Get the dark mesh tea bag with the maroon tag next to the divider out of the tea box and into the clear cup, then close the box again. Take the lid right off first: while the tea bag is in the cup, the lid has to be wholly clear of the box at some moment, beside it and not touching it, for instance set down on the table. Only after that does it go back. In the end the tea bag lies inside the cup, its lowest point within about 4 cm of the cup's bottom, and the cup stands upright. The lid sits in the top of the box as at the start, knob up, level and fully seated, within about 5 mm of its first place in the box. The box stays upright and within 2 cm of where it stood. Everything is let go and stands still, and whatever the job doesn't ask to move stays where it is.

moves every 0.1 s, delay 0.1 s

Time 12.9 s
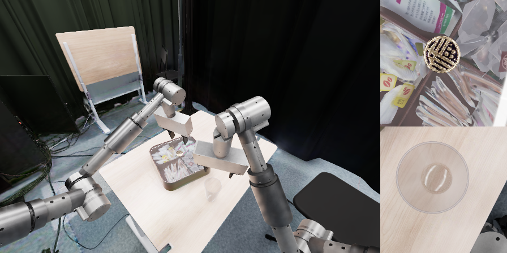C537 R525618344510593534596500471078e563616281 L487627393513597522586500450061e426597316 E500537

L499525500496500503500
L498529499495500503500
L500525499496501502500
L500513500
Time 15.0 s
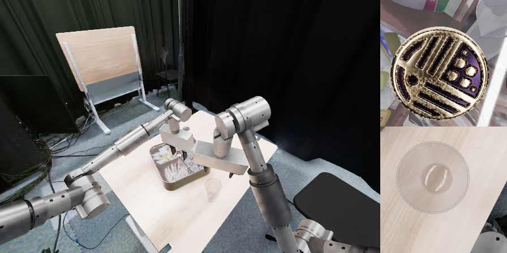C537 R525618344510593534596500471078e563616281 L486651392507599509586499449058e425596317 E500537

L500500500500500501460
L500499500500500500462
L500499500500500500468
L500500500500500500468
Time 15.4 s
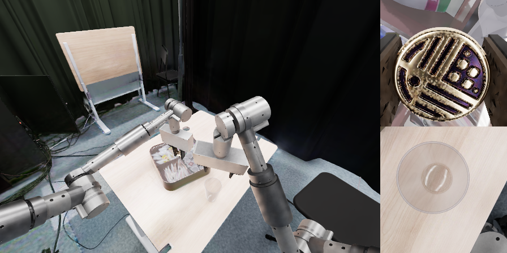C537 R525618344510593534596500471078e563616281 L486651392506599509586499449033e425595318 E500537

L500500500500500500468
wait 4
L500493500
L500487500
Re509500513 L494481497
Re512500516 L488476495
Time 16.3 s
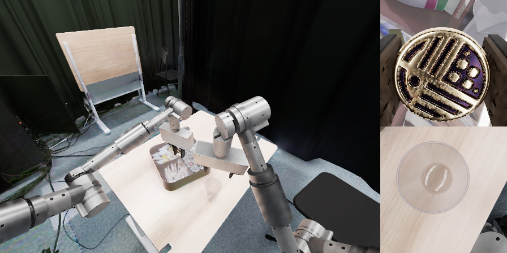C537 R525618344510594534596501471078e563616282 L486647392506599509586499449033e424595318 E500537

R501500502 L478486491
L471497488
L469502487
Re510499515 L468502486
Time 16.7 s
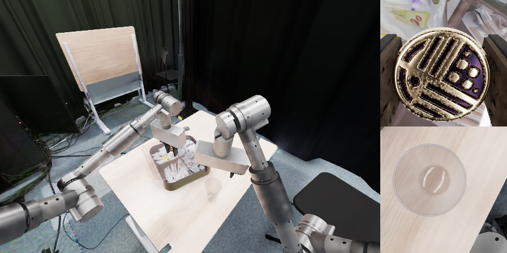C537 R526618344510593534596500471078e566616285 L476642388506599509586499449033e418600316 E500537

Re511499515 L468501486
L469502487
R497501506499500500500 L469501487
R493502511 L468501486
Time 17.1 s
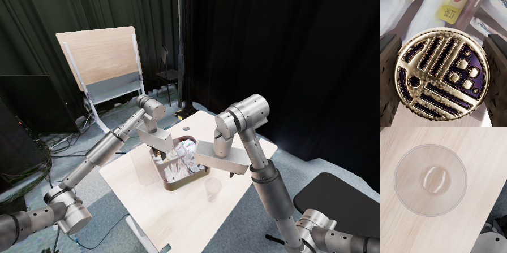C537 R525619345511594534596500471078e568615288 L463642382506599509586499449033e410606310 E500537

R492502512498500501500 L469501487
R488503519497500501500e501490521 L469501487
R484504527497500501500e499486525 L469502487
R484504530497500501500 L469502487
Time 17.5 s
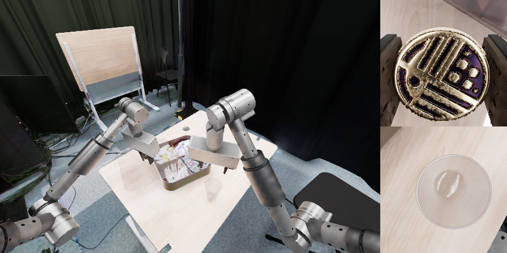C537 R520620351509595530596500471078e565612292 L450642376506599509586499449033e401611304 E500537

R484506529497500501500 L469501486
R483507528496500501500 L469501486
R484506528496501501500 L469501486
R484509528497501502500 L468501486
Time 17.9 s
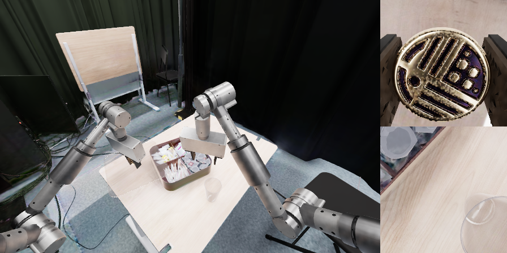C537 R513624364509596525596499472078e562606299 L437642370506599509586500449033e393615298 E500537

R485513527497500502500 L468502487
R487511524497501501500 L472502488
R492505515 L482502492
R494505512498501501500 L488506495
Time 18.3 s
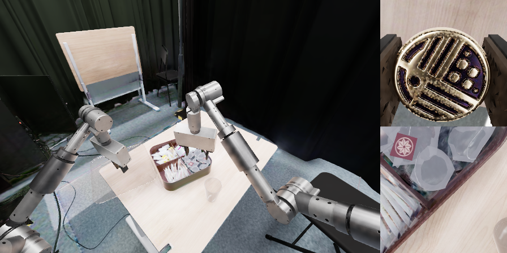C537 R507629374508597522596499472078e558600304 L425643365506599509586500450033e385618292 E500537

R494508513 L488510495
R495507511498501501500 L489510495
R495505509 L491508496
R497503508 L493506497
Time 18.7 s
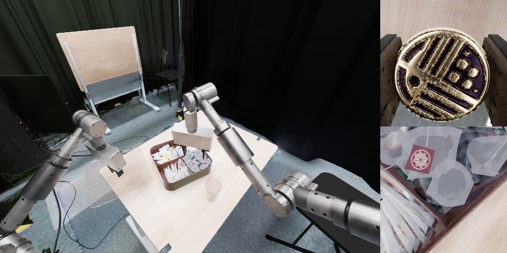C537 R504633378507598519596498472078e557598306 L420646363506599509586499449033e382619287 E500537

R498502507499501501500 L494505497
R498501506e505495510 L495504498
R499500505 L496503498
R500500505499502501500 L497503498
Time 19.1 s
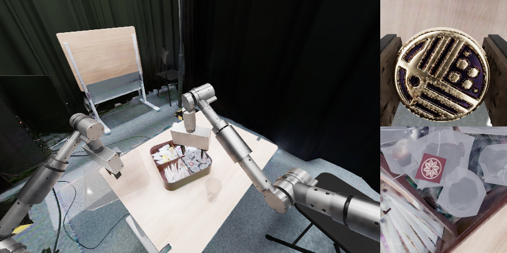C537 R503635380506598518596499472078e557596308 L418648362506599509586499449033e381620285 E500537

R499500505 L496503499
R499500505 L496503499
R500499504 L498502499
R501498503
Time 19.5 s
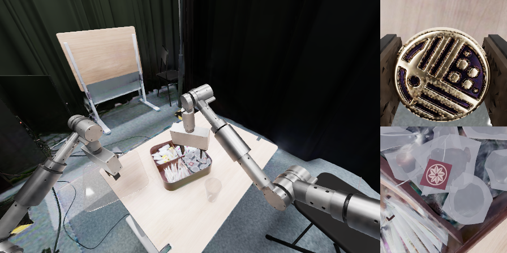C537 R502637382507598518596499472078e557595309 L417649361506599508586499449033e380620284 E500537

R501497502
R501497501
R501497501
R501497502
R501498501
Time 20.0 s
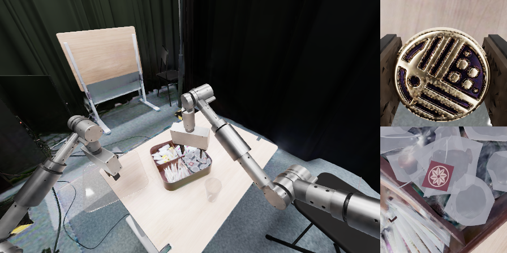C537 R502636382506598517596499472078e557595310 L416650361506599508586499449033e380620284 E500537

hold
hold
hold
R501515501496500501471
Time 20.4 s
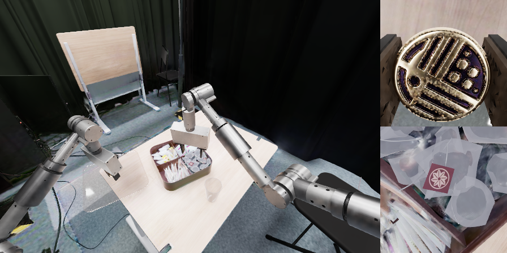C537 R502636382506598517596500471078e558595310 L416650361506599508586499449033e380620283 E500537

R502529501494500502471
R502528501495500502489
R502518500496500501500
R501514500497500501500
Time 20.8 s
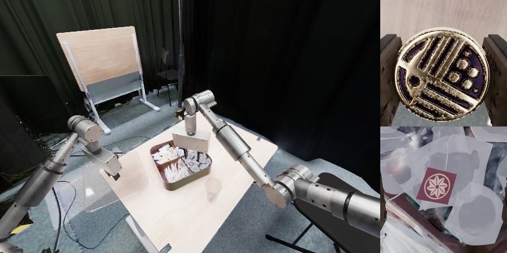C537 R502645383504599511596499471050e558595311 L416650361506599508586499449033e380620283 E500537

R501515500497500501500
R501514500497500501500
R501512500
R501509500498500501500
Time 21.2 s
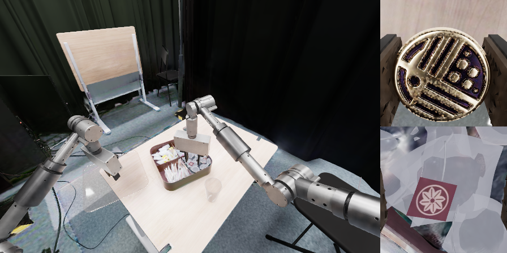C537 R503651383503600507596499471050e559594311 L416650361506599508586499449033e380620283 E500537

R501507500
R501506501
R500506501499500500500
R501506500
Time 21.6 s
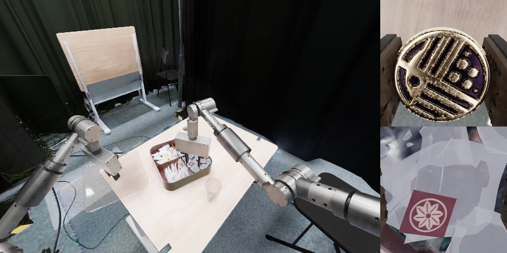C537 R503655383502600505596499471050e559594311 L416650361506599508586499449033e380620283 E500537

R501505500499500501500
R500504500
hold
hold
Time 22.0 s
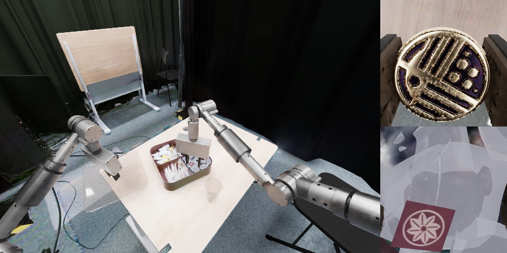C537 R503656383501600503596500471050e560594312 L416650361506599508586499449033e380620283 E500537

hold
hold
R500500500499500500467
R500500500499500500468
R500500500500500500486
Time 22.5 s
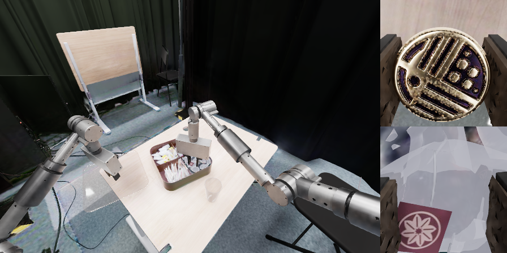C537 R504657382501600502596499471028e560594312 L416650361506599508586499449033e380620283 E500537

R500500500500500500492
R500500500500500500492
R500500500500500500492
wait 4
R500490500
R500480500
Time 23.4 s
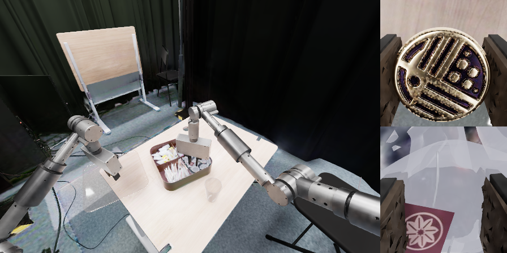C537 R504657383501600502596500471026e560594312 L416650361506599508586499449033e380620283 E500537

R502468496
R505459491501500499490
R509469483
R513481476
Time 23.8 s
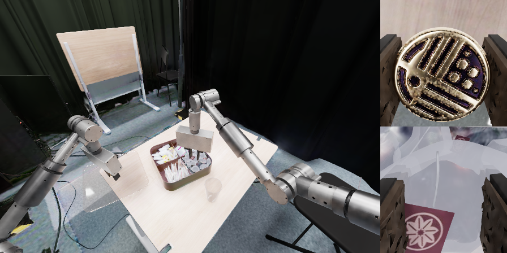C537 R505642380501600504596500471025e560595312 L416650361506599508586499449033e380620283 E500537

R513489477
R513494476
R515497471501500500490
R514499474
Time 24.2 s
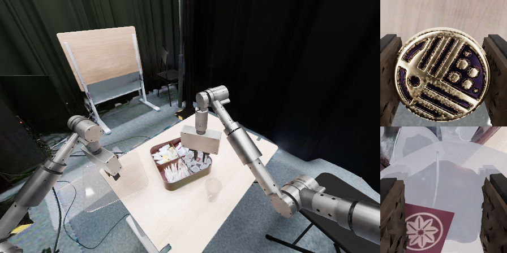C537 R511637370501600504596500471025e563601306 L416650361506599508586499449033e380620283 E500537

R514499473
R515498472
R513499475
R508499486
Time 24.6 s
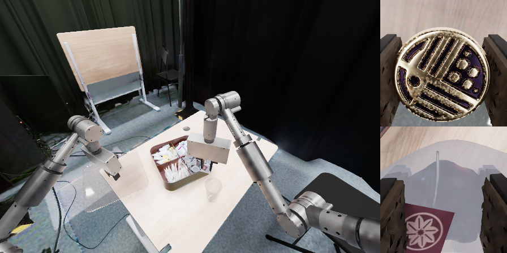C537 R517636359501600505596500471025e566609299 L416650361506599508586499449033e380620283 E500537

R506500489
R507499487501500500490
R507499488e510507496
R505499490e509504499
